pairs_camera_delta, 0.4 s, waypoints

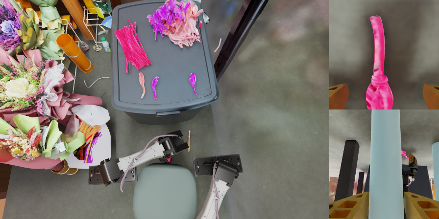R 94 573 977, 3 -51 86, -100 4 6, 35. L 15 308 1245, -2 27 96, 84 -52 16, 75. Camera 822, -1 -32 -95

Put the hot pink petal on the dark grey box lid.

R: rotation rx=+0.0 ry=+0.1 rz=+0.0 grip=-35 | L: position x=-2 y=+7 z=+11 rotation rx=-1.2 ry=-0.3 rz=+0.6 grip=+1
